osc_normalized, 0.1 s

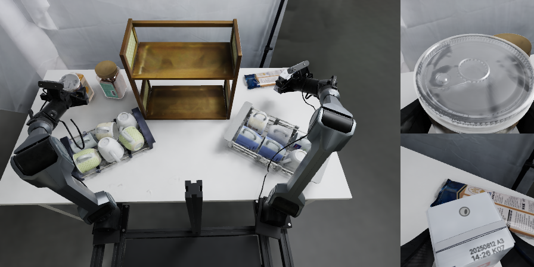R 521 -406 148, 74 35 -58, 45 -89 4, 55. L 440 455 205, 93 -4 -35, -9 -99 -11, 70. Camera -162 -22 900, 49 -2 -87, -2 -100 0

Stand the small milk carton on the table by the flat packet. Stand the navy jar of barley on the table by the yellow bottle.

[0.020, -0.038, -0.065, 0.003, 0.006, 0.022, 0.70, 0.017, 0.066, -0.042, -0.007, 0.005, -0.014, 0.41]
